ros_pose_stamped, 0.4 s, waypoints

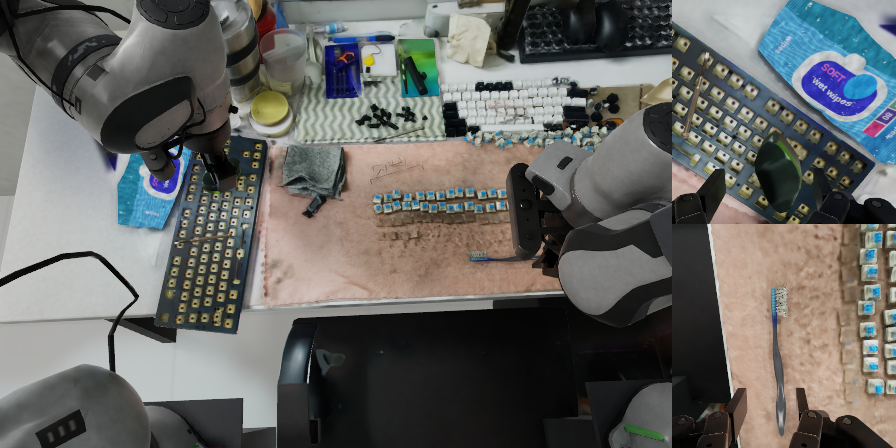R 276 -225 65, 0 1 -100, 100 -7 0, 43. L 431 284 83, 1 13 -99, 89 46 6, 72. Camera 49 96 811, 35 -1 -94, -4 -100 -1
right_pose: {position: {x: 0.2755, y: -0.2250, z: 0.0652}, orientation: {x: -0.732, y: -0.681, z: -0.001, w: 0.004}}
right_gripper: {position: 0.0426}
left_pose: {position: {x: 0.4310, y: 0.2837, z: 0.0833}, orientation: {x: -0.516, y: -0.854, z: -0.055, w: 0.030}}
left_gripper: {position: 0.0722}

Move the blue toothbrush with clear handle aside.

right_pose: {position: {x: 0.2800, y: -0.2198, z: 0.0505}, orientation: {x: -0.725, y: -0.689, z: 0.000, w: 0.002}}
right_gripper: {position: 0.0432}
left_pose: {position: {x: 0.4398, y: 0.2745, z: 0.0799}, orientation: {x: -0.492, y: -0.868, z: -0.059, w: 0.024}}
left_gripper: {position: 0.0721}
